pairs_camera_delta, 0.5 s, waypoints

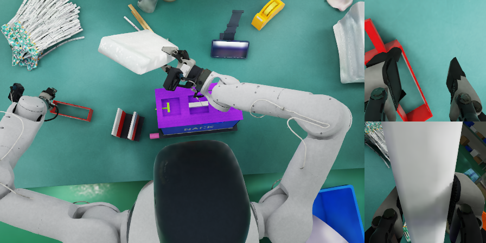R -68 -219 968, -85 -52 8, 43 -78 -46, 44. L -539 -105 1211, -10 -32 94, 49 -84 -23, 47. Camera 1279, 0 -16 -99

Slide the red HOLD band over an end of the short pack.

R: position x=+0 y=+0 z=+0 grip=-18 | L: position x=-53 y=+27 z=+14 rotation rx=-13.8 ry=+2.1 rz=-16.6 grip=-1
